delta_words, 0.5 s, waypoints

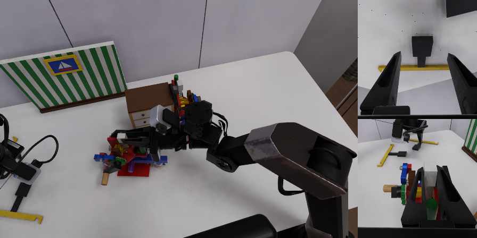R -126 494 253, -100 5 2, 2 3 100, 14. L -468 619 223, -29 95 11, -38 0 -93, 53. Camera 663, 0 85 52, 100 0 0

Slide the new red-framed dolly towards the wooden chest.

R left 55 up 22 away 8 tipaway 2 cw 21 tipleft 1 close 14 L right 0 tipaway 0 open 1
